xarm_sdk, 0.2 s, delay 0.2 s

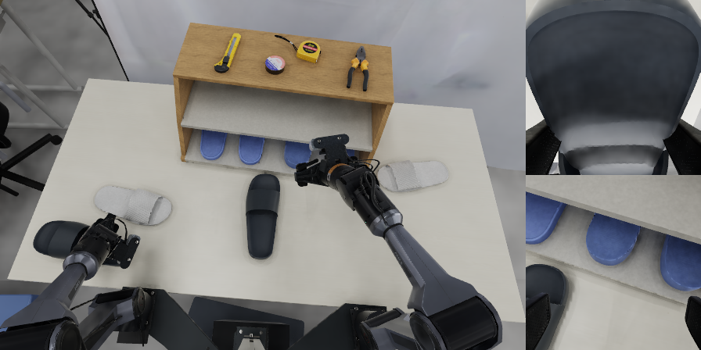R 359 -140 192, 56 15 -82, 25 -97 -1, 99. L 134 428 58, 9 48 -87, -98 20 1, 76. Camera 2 -4 893, 42 1 -91, 8 -100 3
right.set_servo_cartesian([359.0, -140.4, 192.1, -179.6, -35.1, 14.0])
right.set_gripper_position(844)
left.set_servo_cartesian([134.2, 428.3, 58.4, 179.3, 29.3, -101.8])
left.set_gripper_position(652)

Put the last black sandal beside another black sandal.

right.set_gripper_position(848)
left.set_servo_cartesian([139.7, 432.4, 68.0, 180.4, 30.4, -101.7])
left.set_gripper_position(308)
